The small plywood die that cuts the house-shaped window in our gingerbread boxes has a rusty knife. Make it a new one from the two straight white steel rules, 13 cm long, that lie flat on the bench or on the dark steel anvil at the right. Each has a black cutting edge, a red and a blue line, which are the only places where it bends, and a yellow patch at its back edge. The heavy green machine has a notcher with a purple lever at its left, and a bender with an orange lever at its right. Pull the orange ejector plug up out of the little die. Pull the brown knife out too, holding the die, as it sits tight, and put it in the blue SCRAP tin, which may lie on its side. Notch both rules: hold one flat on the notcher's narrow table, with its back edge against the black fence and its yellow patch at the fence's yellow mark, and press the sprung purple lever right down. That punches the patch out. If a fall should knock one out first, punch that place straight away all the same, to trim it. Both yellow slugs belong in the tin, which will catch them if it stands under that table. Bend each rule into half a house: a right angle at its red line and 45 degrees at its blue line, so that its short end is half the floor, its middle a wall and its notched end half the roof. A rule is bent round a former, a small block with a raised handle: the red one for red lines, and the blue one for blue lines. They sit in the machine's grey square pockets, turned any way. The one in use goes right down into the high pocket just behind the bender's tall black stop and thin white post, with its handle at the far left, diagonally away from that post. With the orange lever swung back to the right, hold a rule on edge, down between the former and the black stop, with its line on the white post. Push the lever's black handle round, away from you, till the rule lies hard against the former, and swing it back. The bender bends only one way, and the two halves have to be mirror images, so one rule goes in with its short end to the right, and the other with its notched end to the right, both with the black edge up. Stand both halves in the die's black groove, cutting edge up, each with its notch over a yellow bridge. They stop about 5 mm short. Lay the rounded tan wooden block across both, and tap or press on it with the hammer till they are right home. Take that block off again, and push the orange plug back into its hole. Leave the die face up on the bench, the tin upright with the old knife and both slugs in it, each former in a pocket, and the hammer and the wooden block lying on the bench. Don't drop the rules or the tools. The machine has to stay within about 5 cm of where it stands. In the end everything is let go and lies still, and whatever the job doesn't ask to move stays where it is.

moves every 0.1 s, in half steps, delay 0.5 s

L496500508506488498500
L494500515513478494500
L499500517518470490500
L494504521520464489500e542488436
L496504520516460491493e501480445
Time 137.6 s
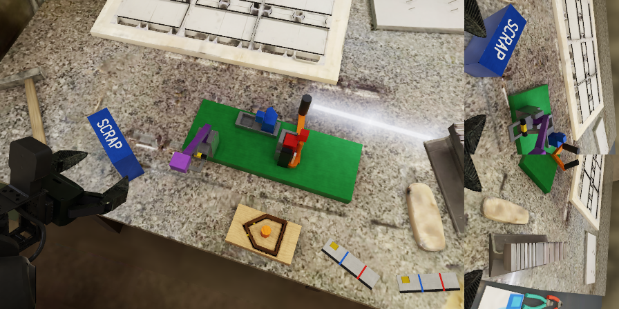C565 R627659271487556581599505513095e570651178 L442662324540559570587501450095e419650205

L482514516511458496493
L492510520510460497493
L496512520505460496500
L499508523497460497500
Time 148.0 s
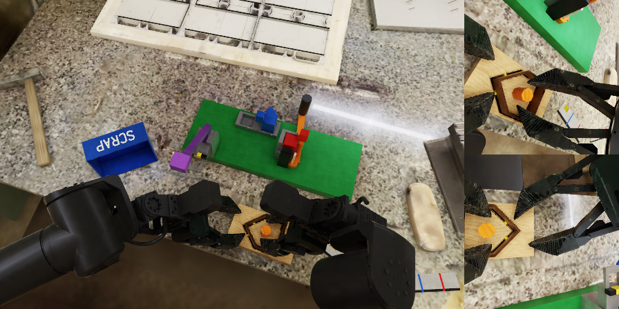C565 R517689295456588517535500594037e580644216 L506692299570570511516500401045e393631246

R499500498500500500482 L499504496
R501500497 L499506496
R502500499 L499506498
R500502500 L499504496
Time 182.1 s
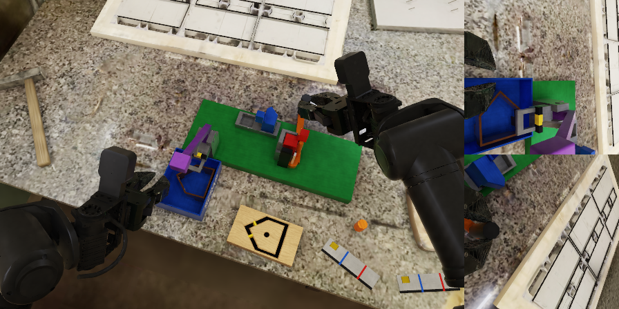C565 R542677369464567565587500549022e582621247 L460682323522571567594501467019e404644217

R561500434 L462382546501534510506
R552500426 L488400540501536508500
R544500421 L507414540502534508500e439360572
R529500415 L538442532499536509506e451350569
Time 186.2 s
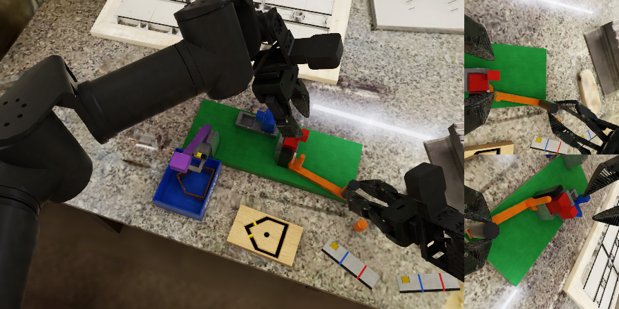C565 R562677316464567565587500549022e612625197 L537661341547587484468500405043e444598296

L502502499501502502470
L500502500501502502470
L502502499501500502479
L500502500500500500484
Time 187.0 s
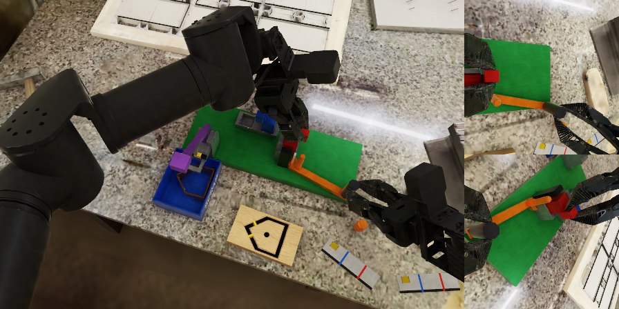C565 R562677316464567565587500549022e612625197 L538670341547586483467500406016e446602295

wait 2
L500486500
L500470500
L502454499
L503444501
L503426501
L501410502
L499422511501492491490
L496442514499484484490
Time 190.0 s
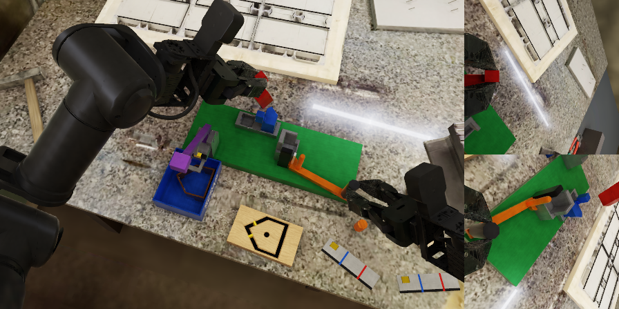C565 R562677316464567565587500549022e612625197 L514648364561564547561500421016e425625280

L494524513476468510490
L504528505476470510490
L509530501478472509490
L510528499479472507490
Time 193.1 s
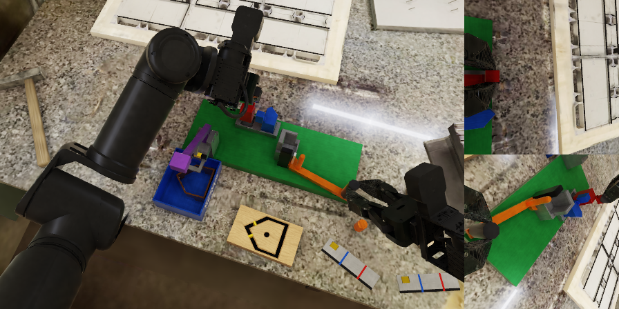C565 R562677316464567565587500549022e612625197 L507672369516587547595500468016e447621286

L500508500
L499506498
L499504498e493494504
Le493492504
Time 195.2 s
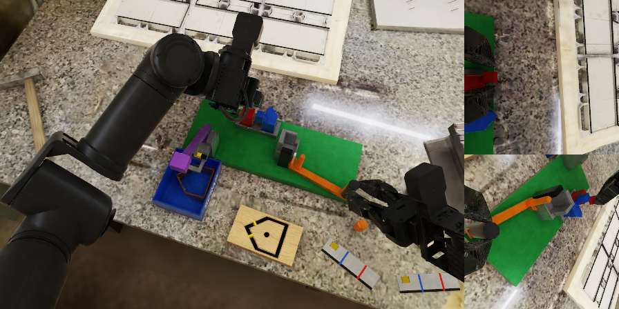C565 R562677316464567565587500549022e612625197 L508675369516587546595499468028e443619287

L501506496
L503476495
L503444495
L507436496509500495507
L508448493515500493507e470512491
L515482468519502494513e457544470
L521504453526502496510
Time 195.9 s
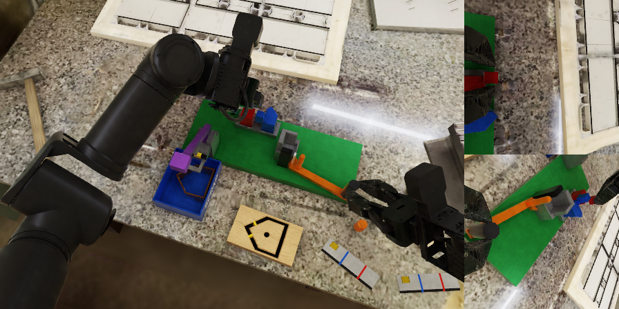C565 R562677316464567565587500549022e612625197 L507675369516588545595500468028e443619287

L533526433525502494509
L533534426523502493505
L519528450511502496500
L506518475
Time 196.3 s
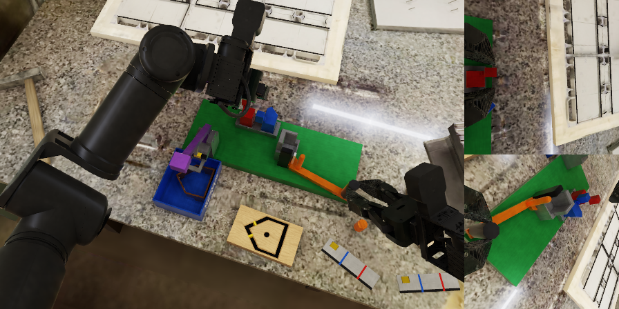C565 R562677316464567565587500549022e612625197 L509664367518584551595499468034e441621286

hold
hold
hold
hold
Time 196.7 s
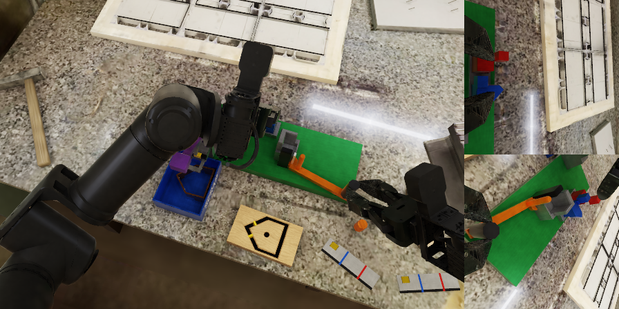C565 R562677316464567565587500549022e612625197 L515666357522573565595500468044e435633276

hold
L502522508500502500484
L506544517500502500484
L502554512497500503488
L501548502496500501495
L504526499
L503512495
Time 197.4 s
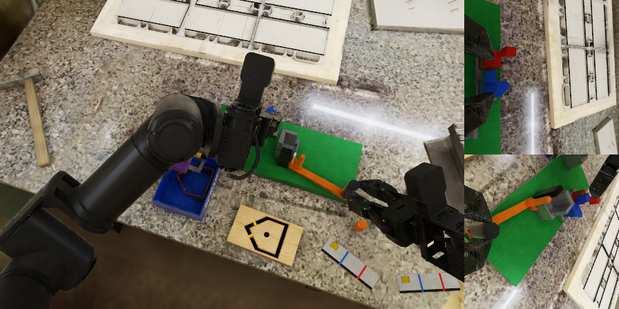C565 R562677316464567565587500549022e612625197 L515668356523572565594500467043e434634274

L500504500500500500470
L500502500500500500471
L501504497500500500479
L499504498501500502482
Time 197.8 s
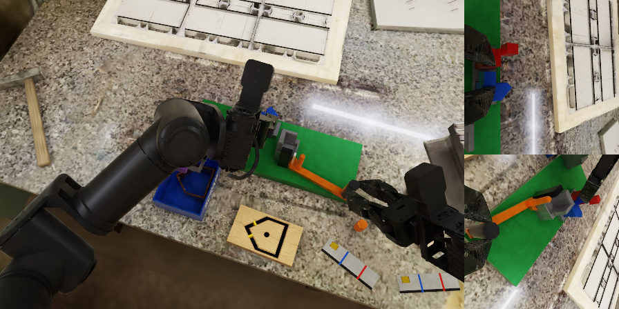C565 R562677316464567565587500549022e612625197 L516676358523573565594500467029e434635274

L499504498501500502482
L497504499498500501482
L497504499
L497504499
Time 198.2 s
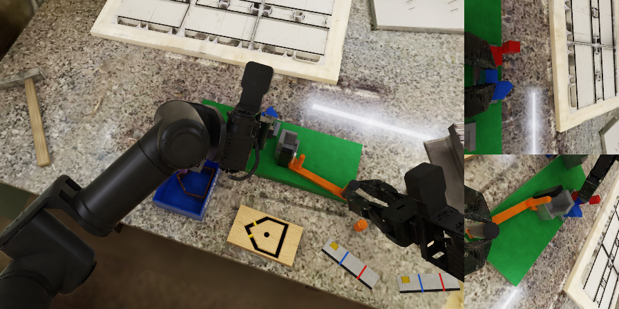C565 R562677316464567565587500549022e612625197 L516676358523573565594500467018e434635274

L499504498
hold
hold
hold
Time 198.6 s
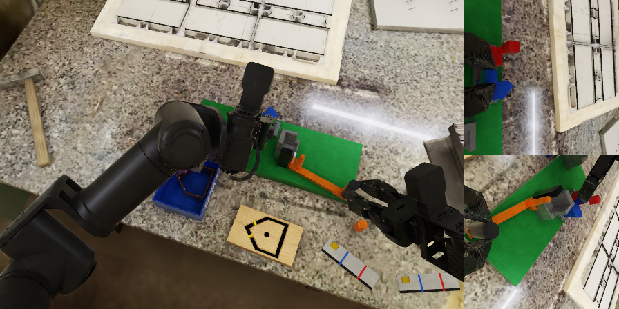C565 R562677316464567565587500549022e612625197 L516676358523573565594500467018e434635274

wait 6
L498486501
L498472501
L501450502
L502434508
L502410514506500498490
L506394517507500496490
L511406522506514494490
L507432523505526496490
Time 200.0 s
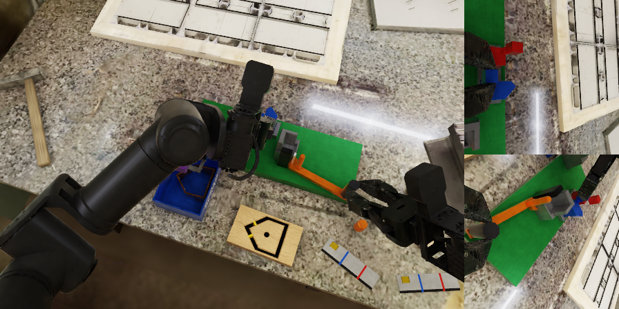C565 R562677316464567565587500549022e612625197 L515675357522575562594500466018e434634274

L493450532504534499490
L491450537504540499490
L495450531506542498490
L500452527506542498490
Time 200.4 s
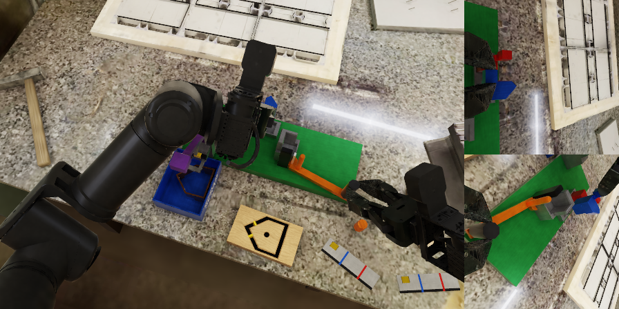C565 R562677316464567565587500549022e612625197 L515663357523575562593501464018e435630278

L513462513504544501490
L516466505504544501490
L528472495506546498490
L531476492506546500490
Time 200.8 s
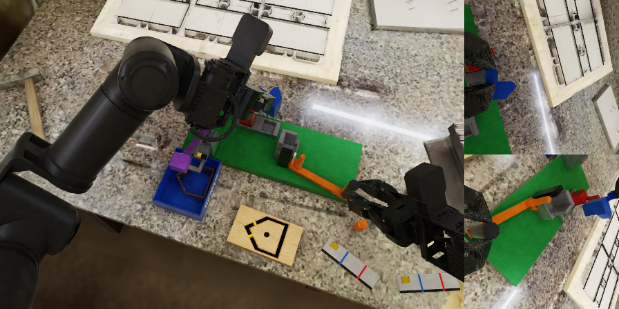C565 R562677316464567565587500549022e612625197 L515657361540575553580500440018e429620285

L533480485504546501490
L536480480504546499490
L533482479504546499490
L532484477504546501490
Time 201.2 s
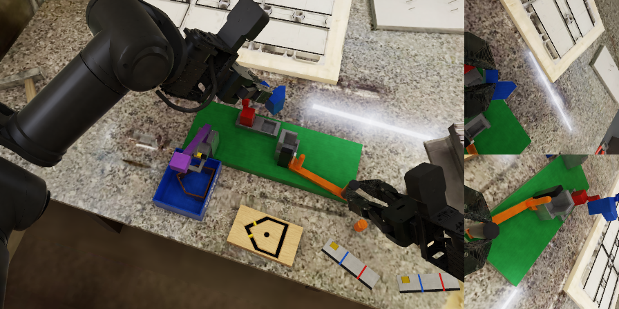C565 R562677316464567565587500549022e612625197 L517653361554575537557499418018e424608290

L532484475504546501490
L536482469504548499490
L532486469502548499490
L530488469502548499490
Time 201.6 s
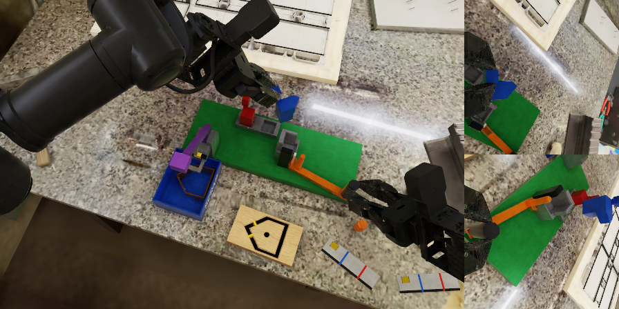C565 R562677316464567565587500549022e612625197 L523653356563575517527499404018e423600292

L525490475501540497490e540502506
L521492481501534497490e537506505
L518504486501520497490
L516516491503508497490
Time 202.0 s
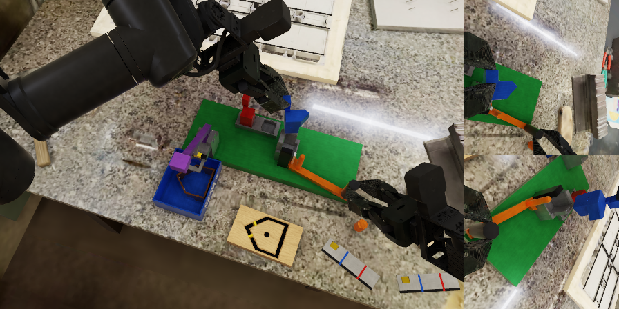C565 R562677316464567565587500549022e612625197 L528652350565576496495499400018e427596294

L510512492
L506500494
L507488496
L508486498
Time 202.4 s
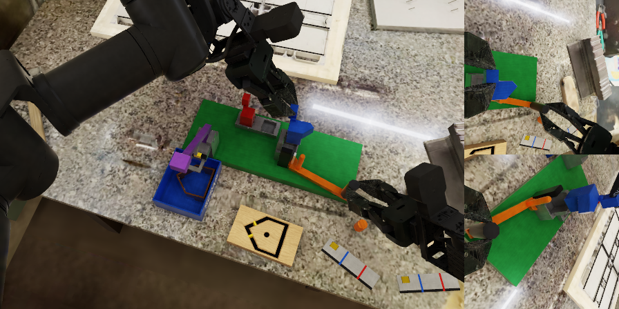C565 R562677316464567565587500549022e612625197 L531653346562576480470499405018e434596296

L506488498
L506488498
L506488498
L506488498
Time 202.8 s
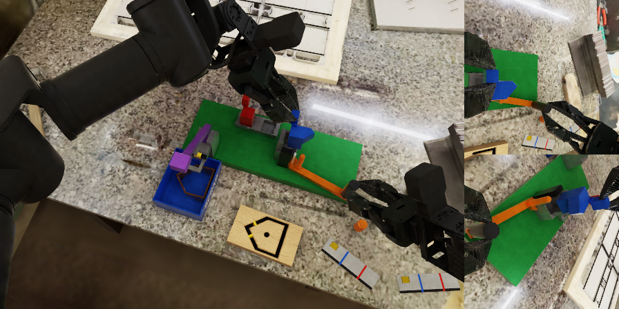C565 R562677316464567565587500549022e612625197 L532656345562576479469500405018e435597295

L506488498
L506488498
L504492501
L503494501
L500498500
hold
L498498501501500504490
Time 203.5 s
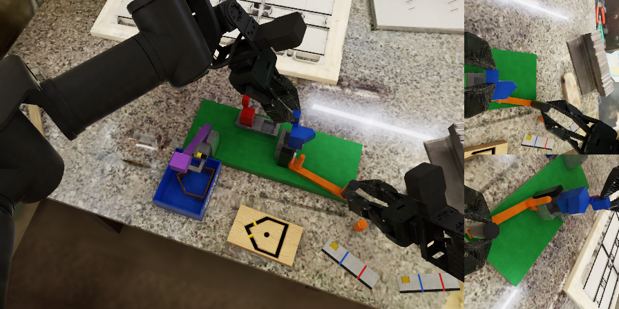C565 R562677316464567565587500549022e612625197 L532656345562576479468500405018e435597295

L498500501502500508490
L498500501503502510490
L501502497503504510490
L502504499503502510490
L498504501503500510490
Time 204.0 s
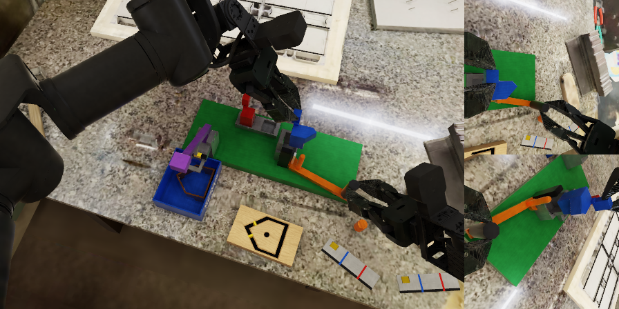C565 R562677316464567565587500549022e612625197 L532655345562576480468501405018e435597296

L498512501
L500520500
L498530501
L494532502
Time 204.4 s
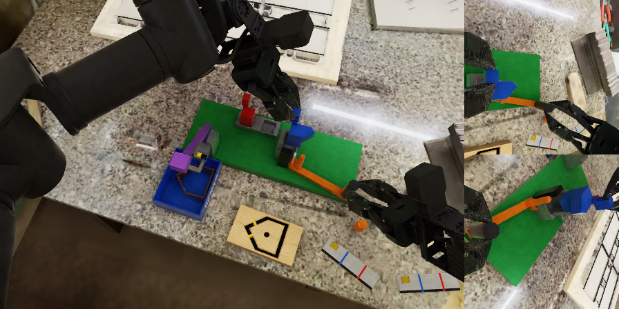C565 R562677316464567565587500549022e612625197 L532655345557580481467501405018e436595296

L494532502
L498532501
L498530501
L498526501
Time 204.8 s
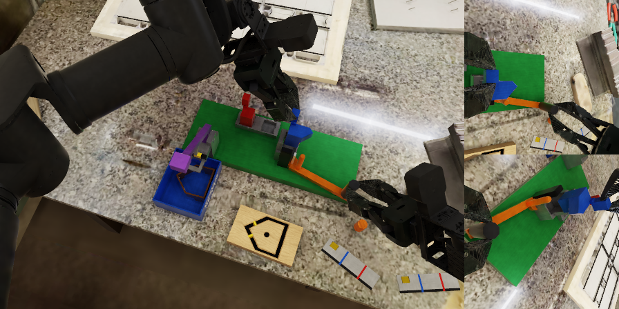C565 R562677316464567565587500549022e612625197 L532657346555582482467501406018e437595296

L498524501
L498526501
L498518501
L498510501
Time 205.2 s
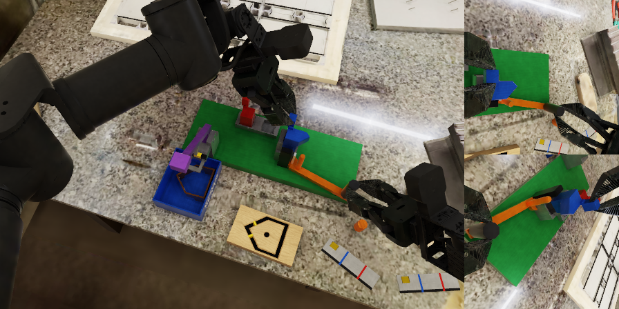C565 R562677316464567565587500549022e612625197 L531662346555581482467501406018e438597296

L498506501
L498506501
L498504501
hold
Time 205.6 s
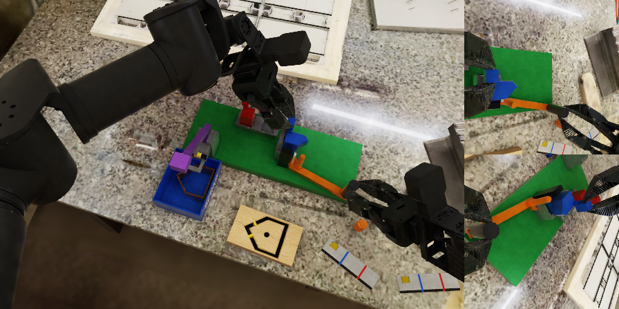C565 R562677316464567565587500549022e612625197 L531666346555581481467501406018e439599296

hold
R500500500500500500523 L498508501
R500500500500500500523 L498514501
R500500500500500500521 L498512501
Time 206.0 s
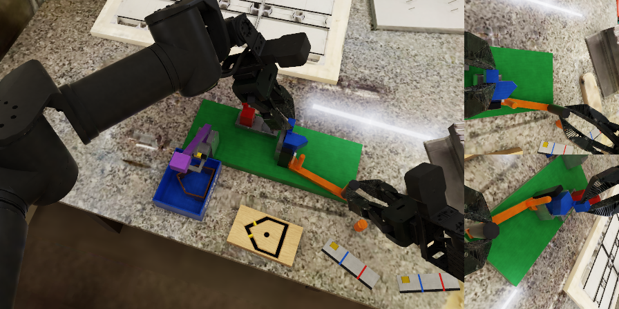C565 R562677316464567565587500549022e612625197 L531667346555582482467501406018e439599295

R502502499500500500509 L498506501
R507482489 L498502501500500500514
R516464478 L498500501500500500511
R524462471 L500500500500500500510
R523476467499500498500
R515504449494490494509 L499484498
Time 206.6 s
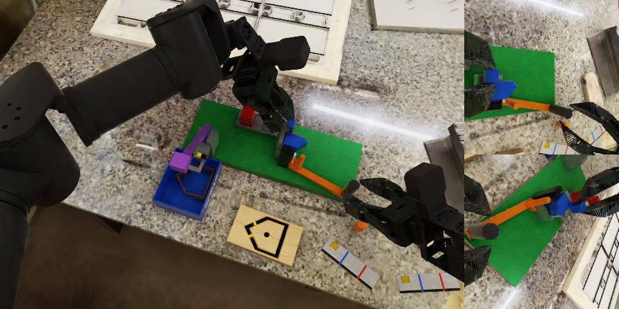C565 R562677316463567565587500549042e612625197 L531668346555582481467501406018e439600295

R511518437491482490509 L499470498
R509538419487476487519 L501460497
R508554403485472486514 L503460497
R508562394485472486511 L503474497
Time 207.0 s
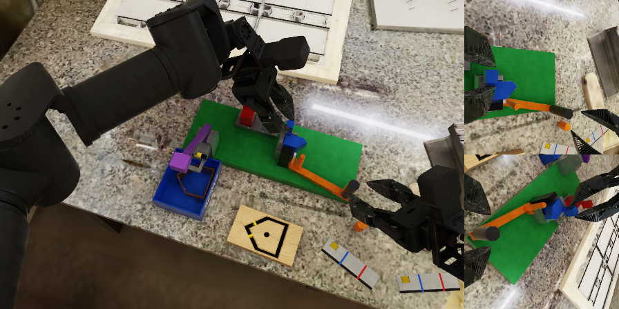C565 R563671310462566564587501550043e615620193 L531668346555582482467501406028e439599295

R508560396485474486505 L501488497
R508550413486480490500
R506538435489484493500 L501500496
R506522467494492496500 L501500496
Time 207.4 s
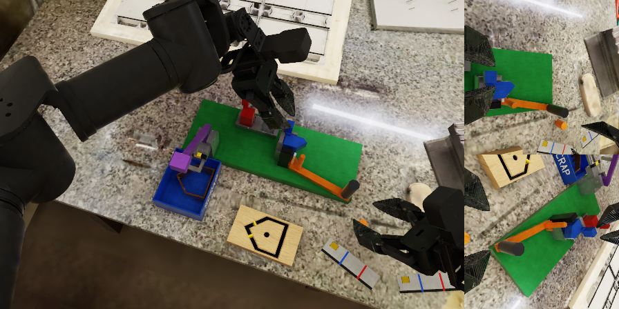C565 R564675298458572555579499562057e619613187 L531663347554582482467501406028e438598296

R505510488 L501500496
R504502499 L501500496
R506502498 L501500496
R506502498
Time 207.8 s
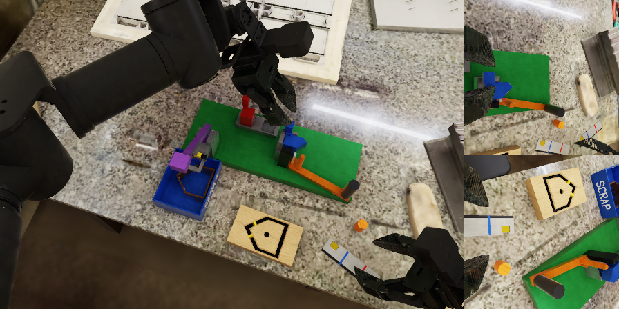C565 R564684281455579541567500574064e623604182 L531661347555582482467501406028e438596296

R504502501
R504500501
R504500501
R504500501
R504502501
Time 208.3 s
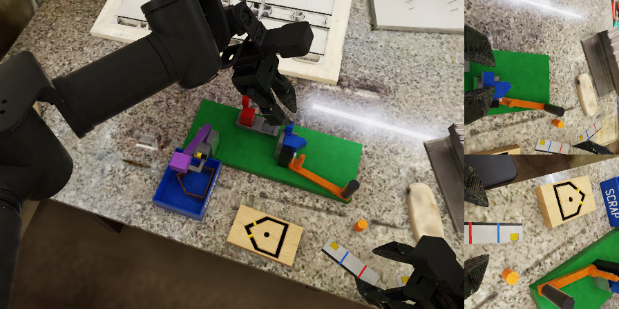C565 R564686277454580538565501576064e623603181 L531661347555582482467501406028e438596296

R504502501
R504500501
R504500501
R497526509499500498483
R487552519499500498483
R482556514501500502486
R489546510501500502494
R499536504
R499526503
R501512504
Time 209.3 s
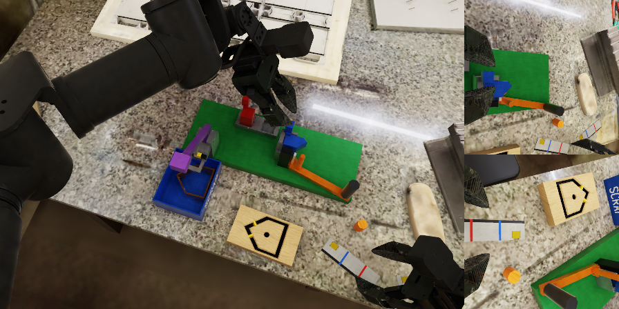C565 R564689279456581538565500576057e622605182 L531661346555582482467501406028e438596296

R501504502
R502502499499500498460
R502502499499500498460
R501504497500500500461
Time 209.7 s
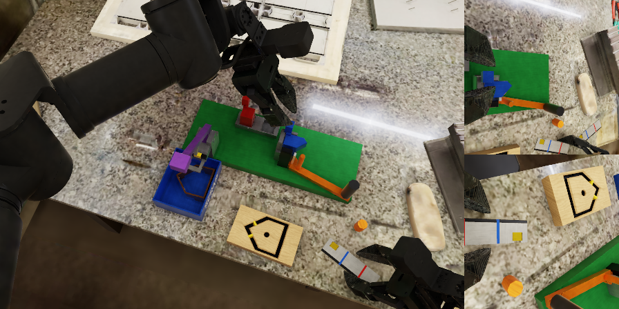C565 R562698280455581538565500576048e619612183 L531661346555582482467501406028e438596296

R503506497500500500466
R503506497497500499466
R505506496497502499466
R505506496
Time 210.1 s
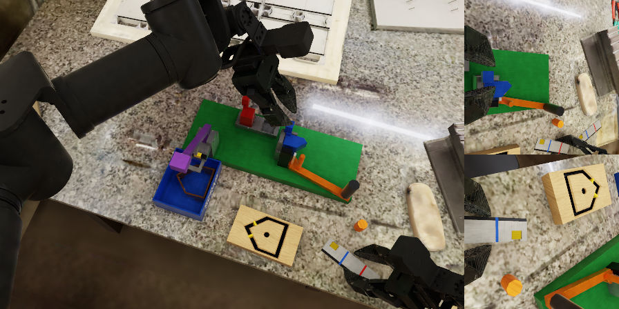C565 R562698281455580539565500576038e619613184 L531661346555582482467501406028e438596296

R505506496
R505506496
R505506496
R505504496
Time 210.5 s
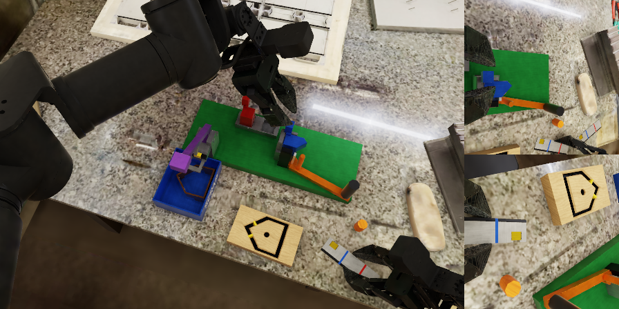C565 R561698281455580539565500576036e619613184 L531661346555582482467501406028e438596296

R503504497
R503504497
R505504496
R505504496
R503504497
R503504497
R503504497
R505504496
R503476497 L480484496499498498494
R503446497 L458470493499496496494
R492430513504496499490 L427450494500494494485
R481432525506496498490 L413434491499494490487
R449444536504492501490 L402426490499492490487
R424452552505486503490 L399430487499492490492
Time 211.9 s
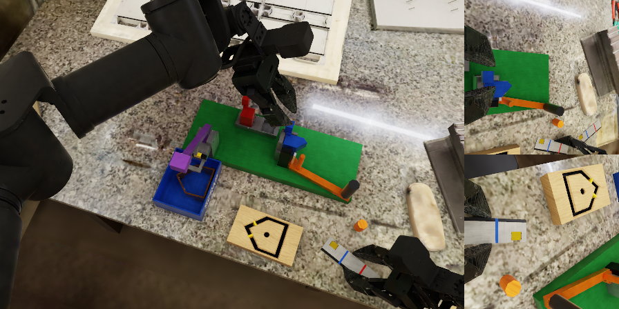C565 R562698280455581538565501576036e619613184 L530660346555582481467501406028e436596296

R393454564506482504490 L400442471499492490500e395496448
R379450575507482502490 L399454461499490490500e395500435
R370448578507480502490 L403478441496490489500
R370448578508478504490 L404494432499490490500
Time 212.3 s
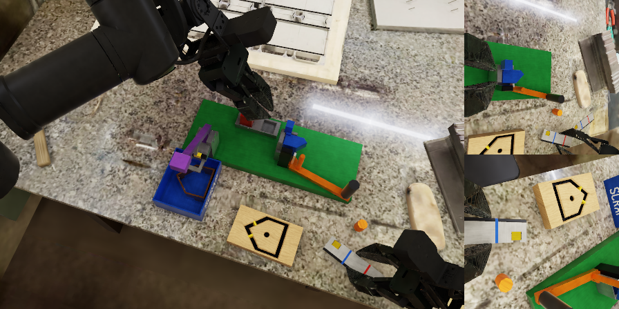C565 R560689280456582536564501576036e620611187 L516651344560578482471500404014e420594292

R372448578505478503490 L410510424498492492494
R375450574505480503490 L417516420498494492494
R373450575507478502490 L434518433498494494500
R376456570504478501490 L447518448497494497500
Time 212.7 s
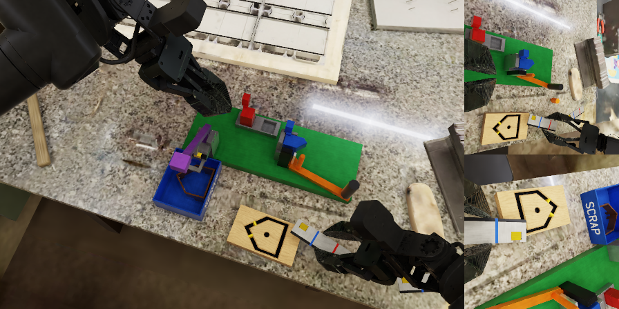C565 R541683290452582531556502583036e613621203 L496639337567573485477501403006e399591281

R386460564504482501490 L476512470
R397464559505486503490 L491508490
R420486551504490501490
R437500546504492501490
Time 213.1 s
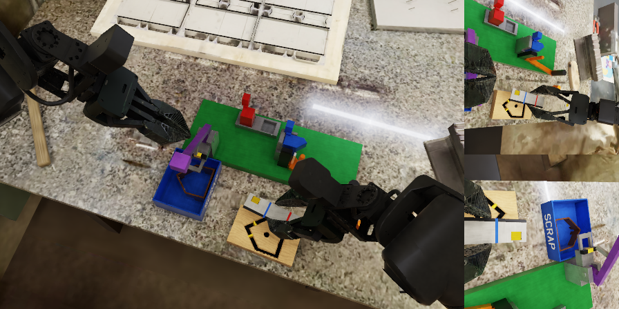C565 R517676303447581525544501590036e600624227 L479640323572568488483501401000e381587264

R455514542
R465520541e465484528
R479510526e481486519
R492496513
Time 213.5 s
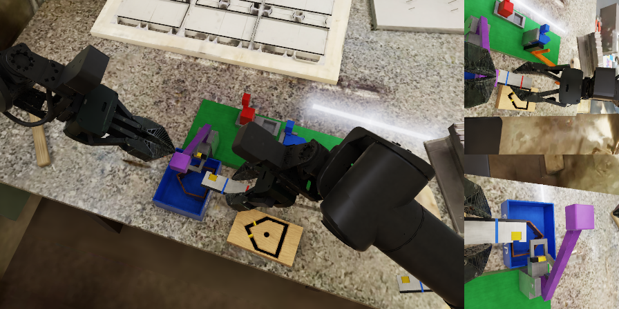C565 R497671314444581520535501594036e586621244 L474642318573567489485500401000e376584257

R496492506
R497492503
R497492503
R497492503
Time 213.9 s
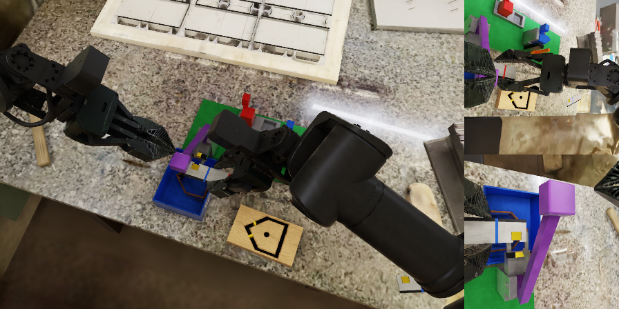C565 R489676321444580519532500595036e578619250 L474642318573567489485500401000e376584257

R497492505
R497494505
R497494503
R499496503
R499496503
R499496503
R499496503
R499496503
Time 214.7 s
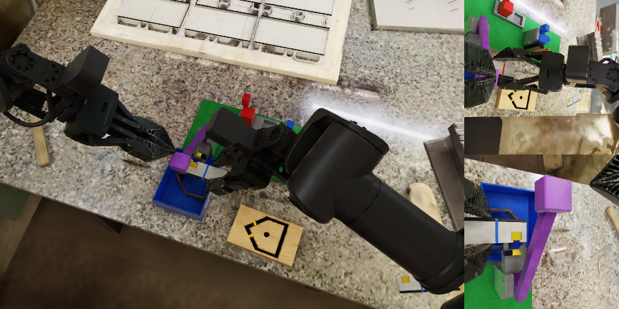C565 R488675322444580519532500595036e577618251 L474642318573567489485500401000e376584257

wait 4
R501500504 L500504500
R502502506 L500508500
R504504507 L500510500
R504506505 L502510499
R504506505 L502508499
R503504503e502488508 L499508498
R503502503e502486508 L500508500
R508504506 L500510500
R506506506 L500510500
